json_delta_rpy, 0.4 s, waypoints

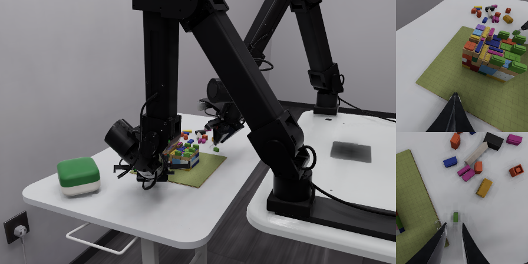R 259 -62 36, 39 -16 -91, -38 -92 0, 23. L 345 154 16, 33 -75 -57, -91 -41 1, 0. Camera -72 841 409, 38 -86 -34, -91 -40 0

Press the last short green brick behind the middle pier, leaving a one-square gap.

{"right": {"position": {"x": 6.7, "y": -2.3, "z": -19.3}, "rotation": {"roll": 0.0, "pitch": 0.0, "yaw": 0.6}, "grip": 0.19}, "left": {"position": {"x": 0.2, "y": 0.2, "z": -0.2}}}
